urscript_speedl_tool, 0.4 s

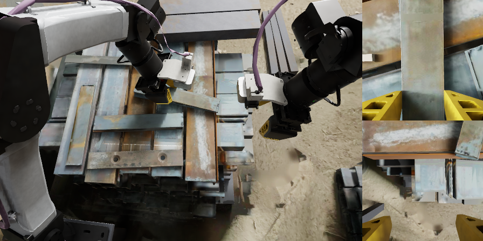R 146 454 213, -41 91 -1, 1 2 100, 61. L -56 529 322, 39 91 -15, -28 -3 -96, 39. Camera 554, -5 91 41, 100 5 0

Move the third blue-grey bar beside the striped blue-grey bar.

speedl(in_tool([0.000, 0.000, 0.000, 0.00, 0.00, 0.00]), a=5) # right
rq_move(87) # right
speedl(in_tool([-0.010, 0.033, -0.084, 0.27, 0.00, -0.56]), a=5) # left
rq_move(255) # left
